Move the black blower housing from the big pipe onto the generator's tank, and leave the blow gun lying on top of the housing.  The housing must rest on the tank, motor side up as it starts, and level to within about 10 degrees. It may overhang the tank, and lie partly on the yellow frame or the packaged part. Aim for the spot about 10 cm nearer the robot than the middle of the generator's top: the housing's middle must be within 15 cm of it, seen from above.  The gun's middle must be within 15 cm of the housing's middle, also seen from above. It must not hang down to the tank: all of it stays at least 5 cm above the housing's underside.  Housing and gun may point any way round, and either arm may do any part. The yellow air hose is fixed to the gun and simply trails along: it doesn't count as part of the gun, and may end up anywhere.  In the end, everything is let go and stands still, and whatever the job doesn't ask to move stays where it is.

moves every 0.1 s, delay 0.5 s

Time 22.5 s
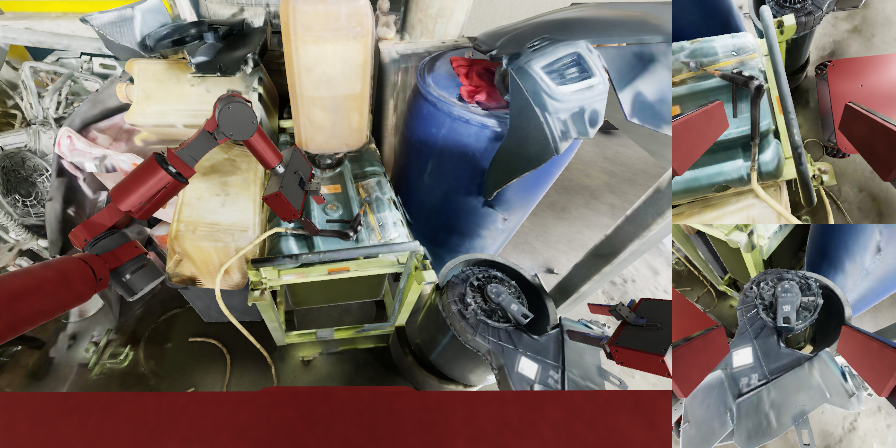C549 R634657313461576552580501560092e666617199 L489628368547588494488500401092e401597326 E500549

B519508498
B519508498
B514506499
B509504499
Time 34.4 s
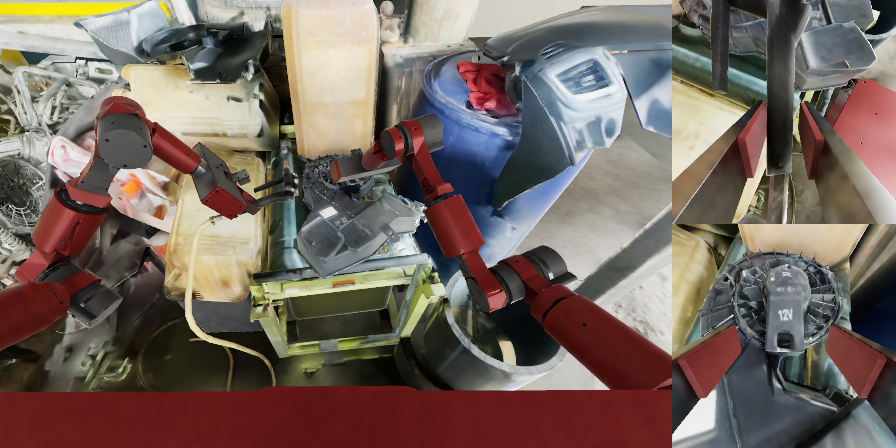C549 R515629411481576562596500529073e569612310 L453619368542588523548500412025e378608317 E500549

R552492477e522517491 L552500503
R553492476e521515491 L554499503
R550493476 L550503503
R551492476 L548507502499500500490
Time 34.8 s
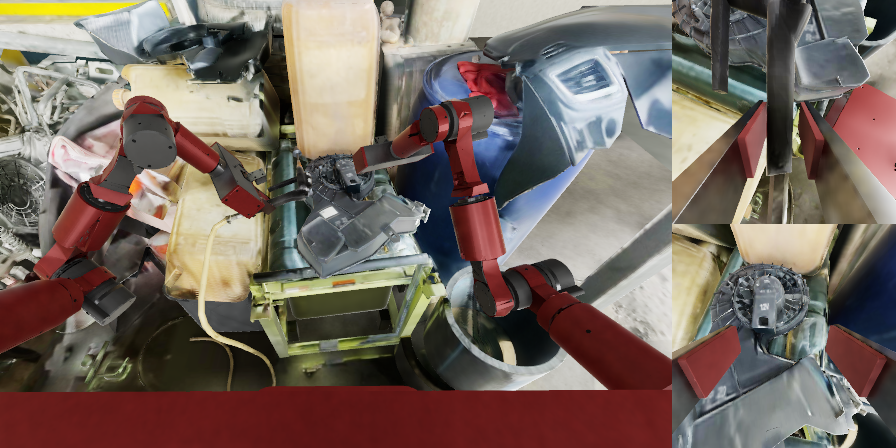C549 R531618401481577562596500529073e575616309 L465620369542588523548500412025e388607319 E500549

R545492479 L530520501
R538494482 L513531500
R526496488 L505529499
R517498493 L501525500
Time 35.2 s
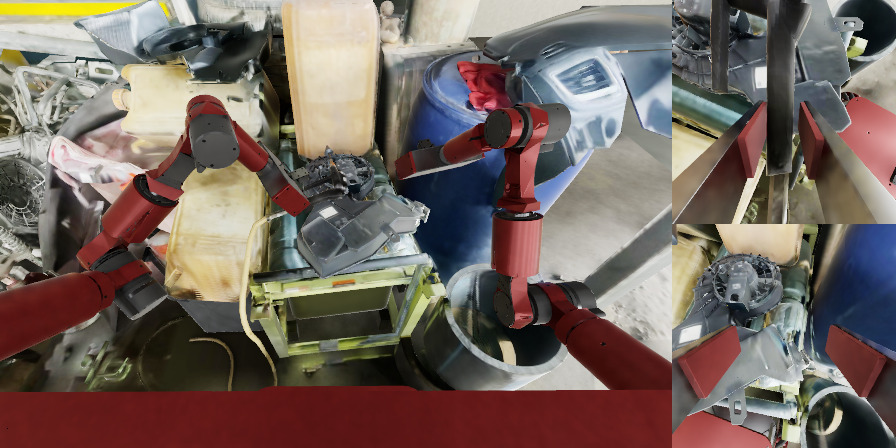C549 R553614390481577561596500529073e586622306 L488621370542588523548500412025e403606321 E500549

R508499497 L500518500
L500514500
L500512500
L500510500e504509493
